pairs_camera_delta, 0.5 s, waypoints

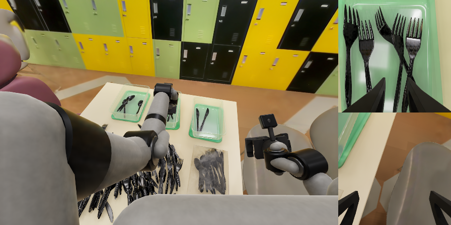R 342 108 627, 14 -7 99, 98 -16 -15, 89. L -12 -8 838, 6 27 96, 99 10 -9, 27. Base. Camera 637, 1 -70 -72

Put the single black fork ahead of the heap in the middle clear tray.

R: position x=+0 y=+0 z=+0 | L: position x=-6 y=-43 z=-41 rotation rx=+1.5 ry=+0.0 rz=+0.1 grip=+1 | base forward=+0 left=+0 turn_left=+0.0
